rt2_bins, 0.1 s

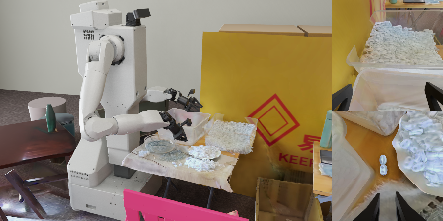R 422 -17 71, 48 47 -74, 46 -85 -25, 19. L 441 247 181, 93 1 -37, 0 -100 -1, 89. Camera 893 -1730 902, -31 89 -34, 94 33 0

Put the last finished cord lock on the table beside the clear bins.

0 122 118 131 123 131 127 203 128 128 128 128 128 128 2
